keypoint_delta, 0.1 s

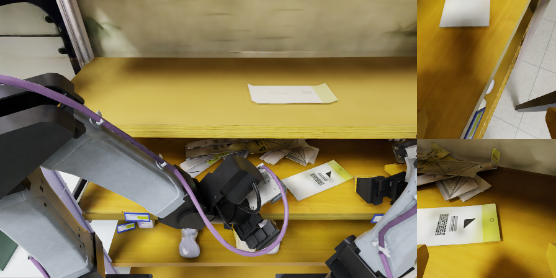R 392 447 388, -32 41 86, 94 1 34, 93. L 111 484 312, 64 67 38, 45 7 -89, 92. Camera 526, -1 65 76, 100 1 0

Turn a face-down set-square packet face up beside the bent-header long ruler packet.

R500500500 L533495515528465505521470512
